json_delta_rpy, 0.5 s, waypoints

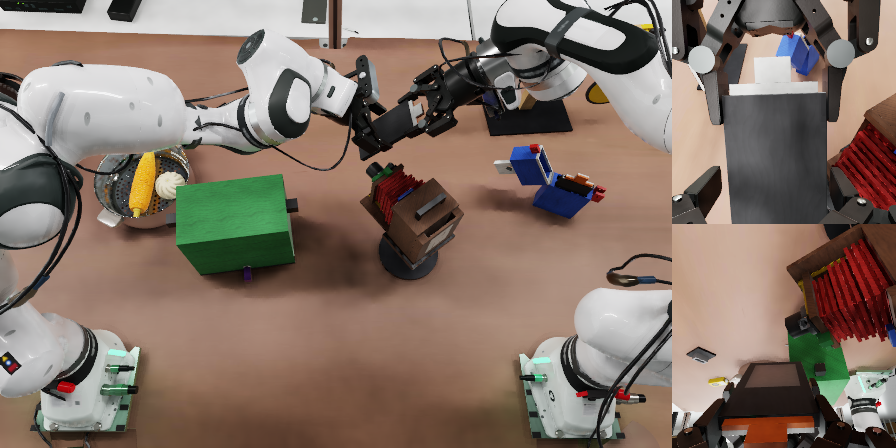R 448 -145 328, -10 72 -69, -99 -12 2, 77. L 445 -110 290, 7 -70 -71, -99 -10 0, 89. Camera -151 -7 1105, 42 0 -91, 2 -100 1

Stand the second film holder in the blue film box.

{"right": {"position": {"x": 2.8, "y": -4.6, "z": 3.8}, "rotation": {"roll": -0.4, "pitch": -0.1, "yaw": -0.6}, "grip": 0.41}, "left": {"position": {"x": -0.1, "y": 5.1, "z": -6.9}, "rotation": {"roll": 0.2, "pitch": 0.6, "yaw": 0.1}, "grip": 1.00}}
